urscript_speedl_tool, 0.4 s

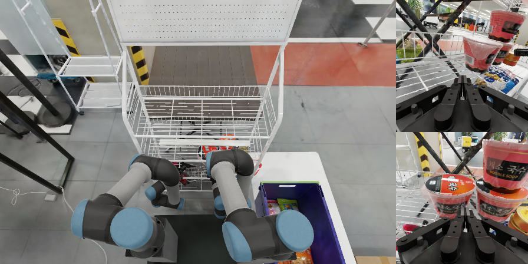R 103 1334 583, -6 36 93, 99 -6 8, 1. L -114 1384 599, 68 22 70, 73 -20 -65, 1. Camera 1817, -1 84 54, 100 1 0

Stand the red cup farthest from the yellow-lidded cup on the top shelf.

speedl(in_tool([-0.004, 0.005, 0.010, 0.02, 0.01, 0.05]), a=5) # right
rq_move(255) # right
speedl(in_tool([0.004, 0.000, 0.021, 0.02, -0.02, -0.02]), a=5) # left
rq_move(253) # left
